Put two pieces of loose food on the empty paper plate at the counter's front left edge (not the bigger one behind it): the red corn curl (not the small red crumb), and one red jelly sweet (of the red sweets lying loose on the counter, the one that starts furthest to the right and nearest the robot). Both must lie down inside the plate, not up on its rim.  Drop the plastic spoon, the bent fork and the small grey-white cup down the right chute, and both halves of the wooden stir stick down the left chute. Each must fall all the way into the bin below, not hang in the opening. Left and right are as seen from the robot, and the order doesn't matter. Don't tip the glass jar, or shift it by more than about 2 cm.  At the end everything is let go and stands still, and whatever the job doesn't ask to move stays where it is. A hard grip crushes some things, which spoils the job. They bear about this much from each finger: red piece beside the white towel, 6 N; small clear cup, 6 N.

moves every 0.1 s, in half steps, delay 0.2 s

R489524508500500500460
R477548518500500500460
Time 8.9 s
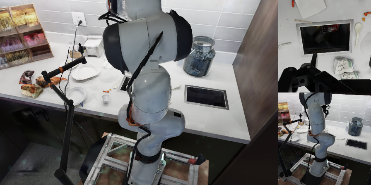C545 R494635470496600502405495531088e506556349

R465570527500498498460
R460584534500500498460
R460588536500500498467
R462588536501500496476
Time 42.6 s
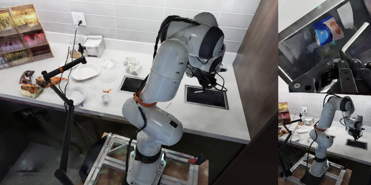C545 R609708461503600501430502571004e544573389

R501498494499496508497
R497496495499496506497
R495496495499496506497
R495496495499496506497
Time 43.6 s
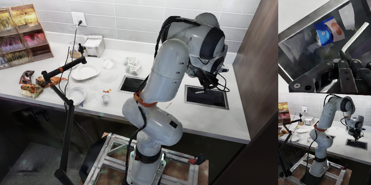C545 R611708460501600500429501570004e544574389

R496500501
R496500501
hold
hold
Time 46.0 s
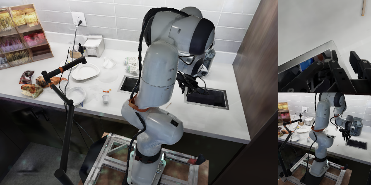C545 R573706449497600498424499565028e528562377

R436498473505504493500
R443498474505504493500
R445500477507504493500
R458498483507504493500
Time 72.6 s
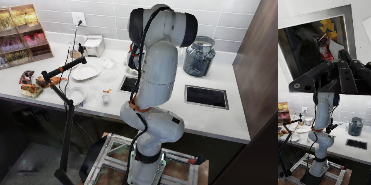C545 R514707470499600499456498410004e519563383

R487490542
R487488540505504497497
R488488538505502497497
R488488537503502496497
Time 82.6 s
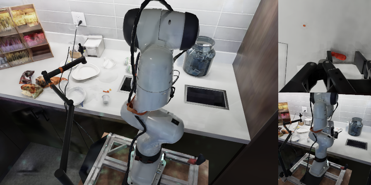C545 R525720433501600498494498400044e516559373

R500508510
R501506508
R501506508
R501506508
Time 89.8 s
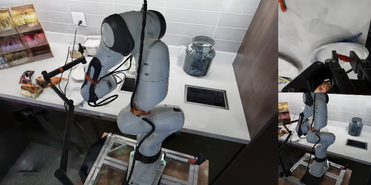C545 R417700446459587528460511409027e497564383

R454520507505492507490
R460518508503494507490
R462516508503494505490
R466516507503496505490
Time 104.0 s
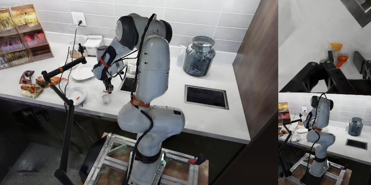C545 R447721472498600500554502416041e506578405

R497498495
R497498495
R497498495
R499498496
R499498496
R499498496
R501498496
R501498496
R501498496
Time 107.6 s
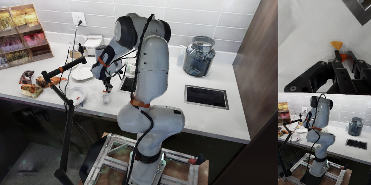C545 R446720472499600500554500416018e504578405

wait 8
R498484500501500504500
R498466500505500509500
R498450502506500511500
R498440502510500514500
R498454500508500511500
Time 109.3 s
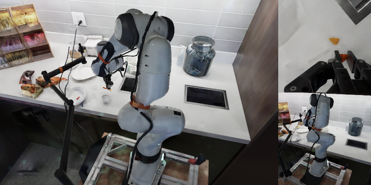C545 R447712471496600503554505416018e506572399

R489500502501500506500
R489500504503500507500
R489500504503500507500
R489500504503500507500
R491498505503500507500
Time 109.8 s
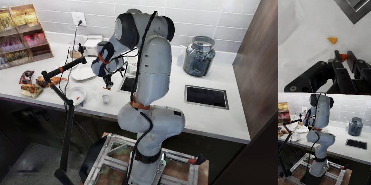C545 R447712471496600502554504416018e506572398

R491498505503500507500
R493500505
R493500503
R493500503
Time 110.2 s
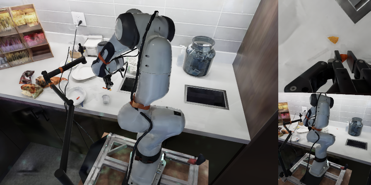C545 R447712471494600503553506416018e506572398

R491500503
R491500505
R488494498503514507500
R483490491507530509500
R481488483508544511500
R480484476510552512500
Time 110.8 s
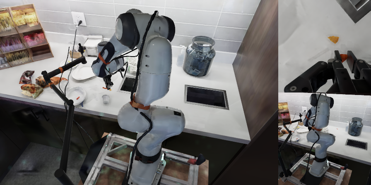C545 R446712471493600504551507415018e506572398

R480482474510554512500
R482480475512556512500
R482480475510556514500
R484480475510556514500
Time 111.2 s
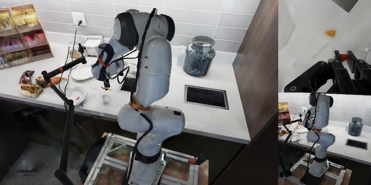C545 R444710468489599509530512405018e505570395

R484480475510556516500
R482480477510556516500
R480480476507554517500
R480480474507554517500
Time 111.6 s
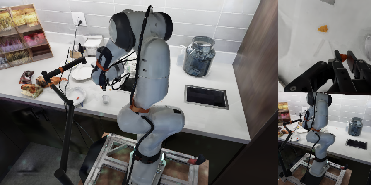C545 R442708465486597517503518402018e502567390

R478482476507552519500
R476482474507552521500
R472484473504550523500
R468486472502550525500
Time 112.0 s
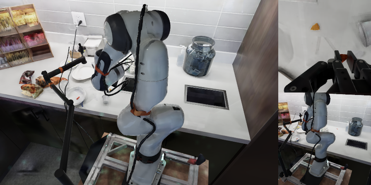C545 R439706462482595524475520405018e499565385

R462488471500548526500
R460490473500548526500
R452492472495546528500
R446494471495544530500
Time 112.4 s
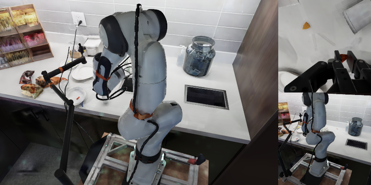C545 R436704459478593530453517413018e497564382

R436496471491542531500
R432502472489542533500
R421508477485538532500
R412516481481536531500
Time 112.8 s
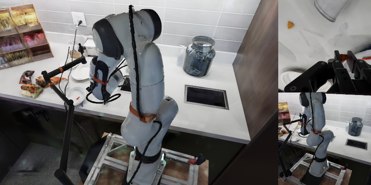C545 R429701455472590535433508426018e492564378

R401522484479532531500
R394526491477528531500
R397528497479524529500
R405528500479522527500
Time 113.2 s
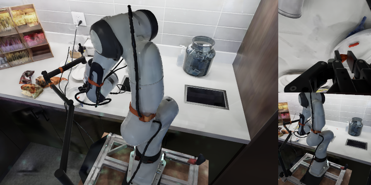C545 R416700450463587533420489441018e490565379

R415528502480518523500
R435526501485514518500
R443524503487512516500
R447522501488510514500
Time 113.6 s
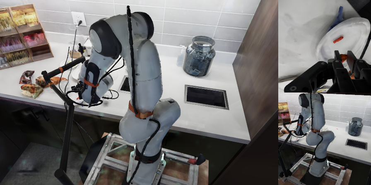C545 R405701449457585530417475450018e488568384

R448520497488508512500
R451520500488508512500
R455518501488508512500
R457520501490508511500
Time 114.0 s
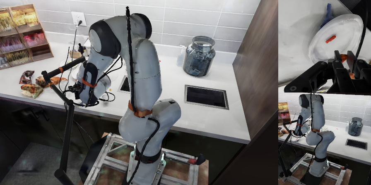C545 R401701449453584529416469454018e486570387

R458520499490508511500
R458520497490506511500
R462518496490504509500
R468518497491504507500
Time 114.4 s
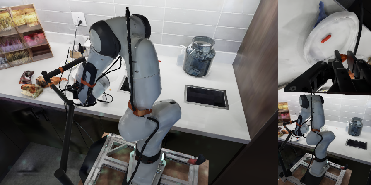C545 R398702449452583529416466457018e486571389

R474516500493504505500
R478516500493502505500
R478516500493502505500
R478516500493502505500
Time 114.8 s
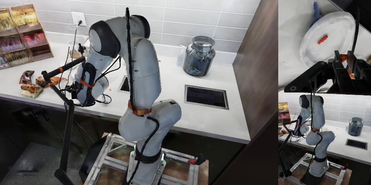C545 R396702448451582528416464459018e485571390

R478516500495502505500
R478516498495502503500
R478516498495502503500
R478518498495502503500
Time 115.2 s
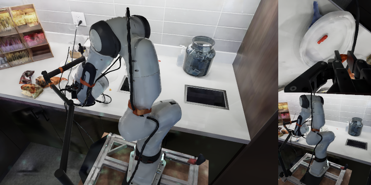C545 R396702449450582528416463459018e486572390

R478518498495502503500
R478518496495500503500
R478518496495500503500
R467534505491504507500
R457546513487508508500
R451552516484508510500
R453558516486508510500
R457556513489506508500
R462552510491504507500
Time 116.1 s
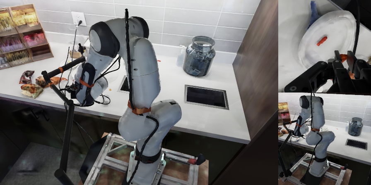C545 R394705450450582527416461462018e484574393

R464546506493504507500
R467540505493502505500
R469538505495502505500
R471532503495500503500
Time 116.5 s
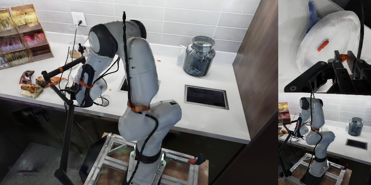C545 R392710452449582526416459465018e482578398

R471532501
R471534501
R474532500
R476528500
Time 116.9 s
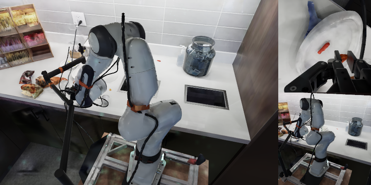C545 R391712452449582525416458466018e481580400

R478524500
R480522501
R480522499
R480522499
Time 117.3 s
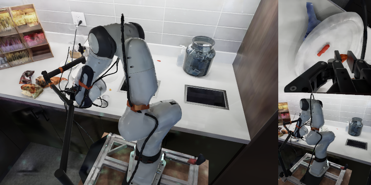C545 R390713452449582525416458466018e481581401

R482520499
R486516502
R488514502
R491512503
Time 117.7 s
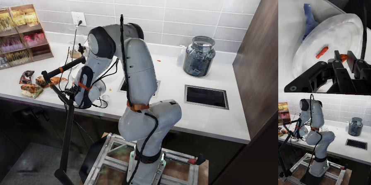C545 R389714452448582524416457466018e480582401

R494510501
R494508501
R494506501
R494506501
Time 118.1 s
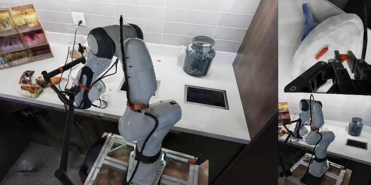C545 R389715452448582524416457466018e480583402

R494506499
R494508499
R494508499
R496508499
R496508499
R496508499
R496508499
R496506499500500500511
R496506499500500502511
R496504499500500502508
R496504501
R498502502
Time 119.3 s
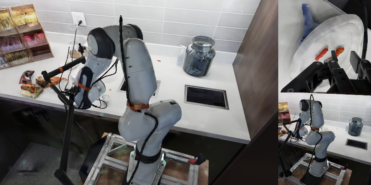C545 R388715452448582524416457466029e479583402

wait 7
R512480490500496498500
R526458480503494496500
R551444476499494492500
R576436472498496486500
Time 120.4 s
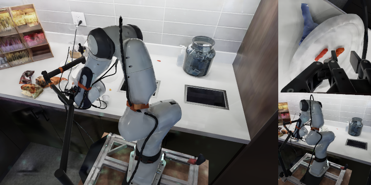C545 R388716452447582524417456466030e479584402

R602446472491502478500
R617456477488506472500
R623468478487510467500
R625476480485514467500
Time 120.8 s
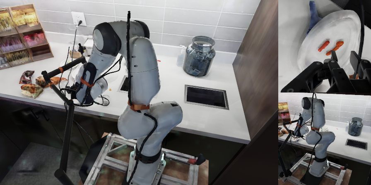C545 R394709452449583523416458466030e487578400

R623482482485516467500
R623482482485518467500
R622482486483518469500
R620480485483516471500
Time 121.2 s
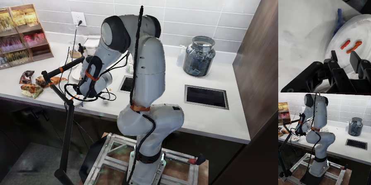C545 R407707452460589520410466471030e495572395

R620480487482512473500
R621480490482508473500
R593484487487506480500
R585484486489504482500
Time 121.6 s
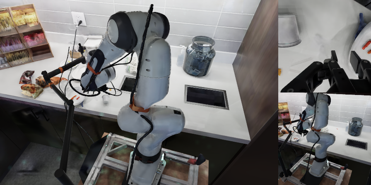C545 R421705453471595514405474481030e501567390

R578486482489502482500
R578486482487502482500
R563486484490502484500
R557486487492500487500
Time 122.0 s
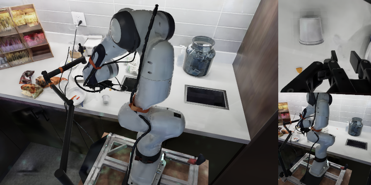C545 R433704454478597508403480485030e504564385

R549486486492500489500
R547486485492500489500
R545486487494502489500
R542486489494502489500
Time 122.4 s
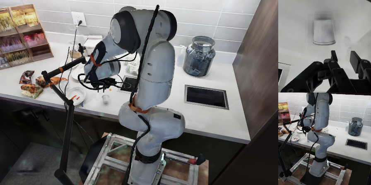C545 R439703454481598505403482486030e505563383

R540486488494502489500
R538486488494500489500
R536486490493500491500
R530486491493500491500
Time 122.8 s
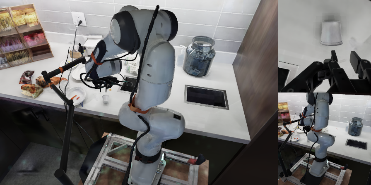C545 R442703454483599503402484486030e505563382

R524486490495502493500
R520486489497502493500
R518488489497502493500
R518488489497500491500
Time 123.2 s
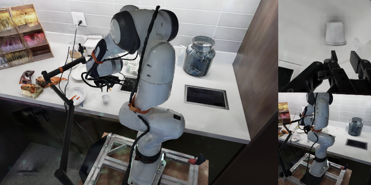C545 R444702454484599501402485487030e505562381

R518488487497500491500
R518488489497500491500
R518488489497500493500
R518488489497500493500
R518488489497500493500
R518488489497502493500
R518488489497502491500
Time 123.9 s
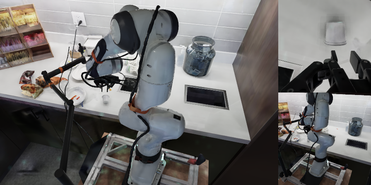C545 R444702454484599501402484486030e505562381

R516490490499502494500
R513492492499502494500
R511494492
R512494490497502495500
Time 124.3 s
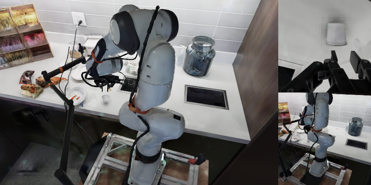C545 R445702454485599501402485486030e505562380

R512494490
R511494492
R511494492
R511494494
R511494494
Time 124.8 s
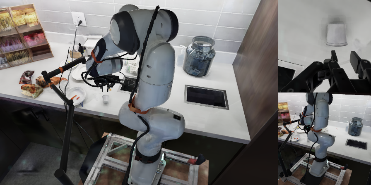C545 R445702454485599500402485486030e505562380

R511494494
R511494494
R511494492
R509494493
R507494495
R505496497
R505498497
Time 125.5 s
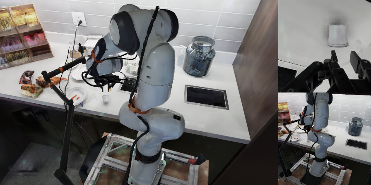C545 R446701453486599500402486487030e505562379

R505498497
R503498496
R503498496
R503498496
R503498496
R505498497
R503498496
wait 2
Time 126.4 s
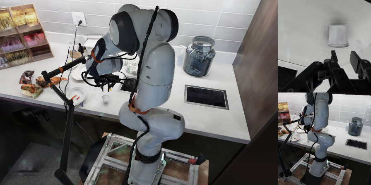C545 R446701453487599499402487487030e505562379

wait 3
R502500498500500498540
R502500498500500498540
R502500498502500498540
R502500500502500498540
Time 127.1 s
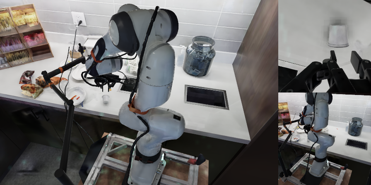C545 R446701453487599499402487487037e505561378

R502502500502500500535
R502502498500500500527
R502502498500500500518
R502502498500500500510
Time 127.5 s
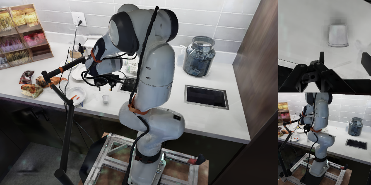C545 R446700453487599499402487487066e505561378

hold
hold
hold
hold
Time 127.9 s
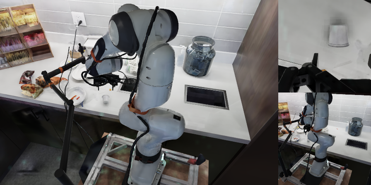C545 R446701453487599499402487487085e505561378

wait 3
R494524499502498500488
R490546498502496500488
R488546500502496500491
R483558503
R479562507
